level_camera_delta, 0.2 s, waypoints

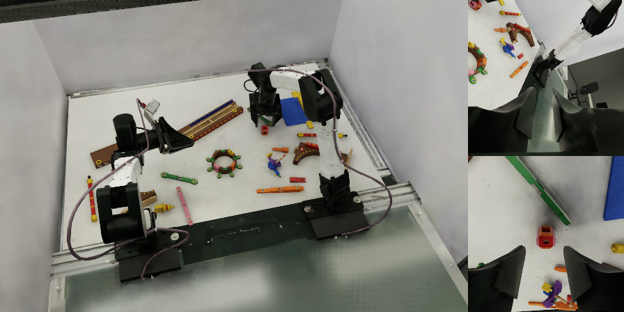R 115 1094 1036, -2 97 26, 100 0 6, 55. L -140 905 778, 91 6 41, 25 -88 -41, 24. Camera 1148, 0 78 62, 100 0 0

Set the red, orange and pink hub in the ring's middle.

R501504500500500500501 L500500500500500499499
